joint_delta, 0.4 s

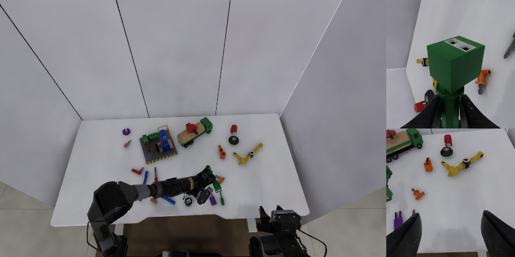R joints 10 -1 -27 -2 65 6, 99 -298 247, 85 10 -52, 7 -100 -7, 57. L joints -56 105 -53 19 -15 68, 257 -99 131, 38 -73 -56, -39 42 -82, 18. Camera -105 -28 1071, 56 1 -83, 2 -100 -1

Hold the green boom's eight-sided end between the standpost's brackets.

R499523488526495506496 L520487511515471452482
